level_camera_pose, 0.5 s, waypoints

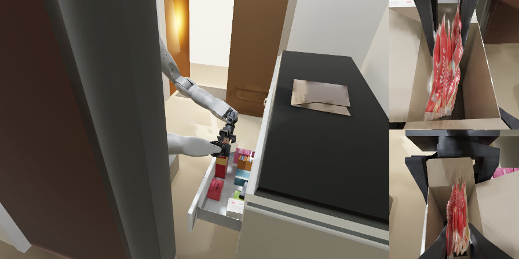R 162 839 1029, 29 61 74, 94 -1 -35, 19. L 174 878 1078, -29 58 -76, -94 -1 35, 62. Base. Camera 1055, 0 56 83, 100 0 0
R540710507529561574594499465019 L543720520471558424406499535062 B500500500

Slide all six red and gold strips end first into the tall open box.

R540709507528560574593500464030 L544719520471558424406500535057
